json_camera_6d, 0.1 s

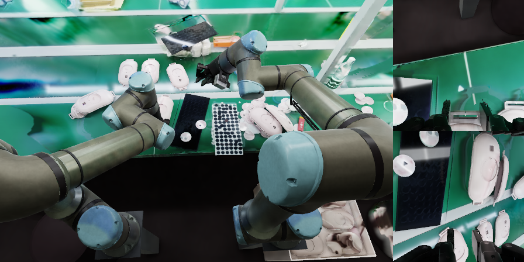R 17 -205 947, -53 19 83, -83 -30 -46, 25. L -175 -1 993, -1 50 87, -99 -13 7, 37. Camera 948, 1 -49 -87
{"right": {"position": [0.017, -0.205, 0.947], "rotation": [-0.159, 0.937, -0.312, -0.835, -0.296, -0.464], "gripper": 0.025}, "left": {"position": [-0.175, -0.001, 0.993], "rotation": [-0.150, 0.859, -0.490, -0.989, -0.133, 0.069], "gripper": 0.037}}

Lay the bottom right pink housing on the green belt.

{"right": {"position": [-0.051, -0.212, 0.992], "rotation": [-0.179, 0.899, -0.399, -0.749, -0.387, -0.537], "gripper": 0.024}, "left": {"position": [-0.214, -0.050, 0.985], "rotation": [-0.107, 0.864, -0.492, -0.994, -0.095, 0.049], "gripper": 0.000}}
